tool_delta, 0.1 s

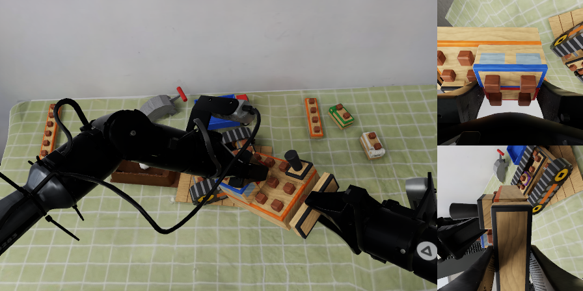R 120 430 168, -64 51 57, 46 85 -26, 31. L 20 459 251, 70 69 16, -64 52 57, 63. Camera 711, -4 84 54, 100 5 0

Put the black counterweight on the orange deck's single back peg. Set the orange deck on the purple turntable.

R500500500500500500487 L500500500500500500487
